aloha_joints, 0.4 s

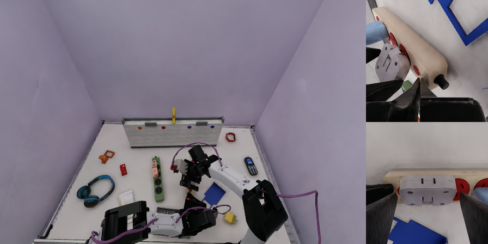R joints 31 101 70 -39 -21 -48, 302 -80 73, 10 47 -88, 99 -15 3, 79. L joints -77 122 67 1 -49 45, 240 -81 41, 82 -21 -53, -52 13 -84, 0. Camera -46 -24 880, 69 -1 -72, 1 -100 3
[-1.343, 2.125, 1.174, 0.013, -0.860, 0.793, 0.00, 0.548, 1.766, 1.213, -0.673, -0.358, -0.838, 0.91]

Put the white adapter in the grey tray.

[-1.346, 2.139, 1.171, 0.004, -0.837, 0.784, 0.00, 0.547, 1.813, 1.218, -0.667, -0.361, -0.839, 0.92]
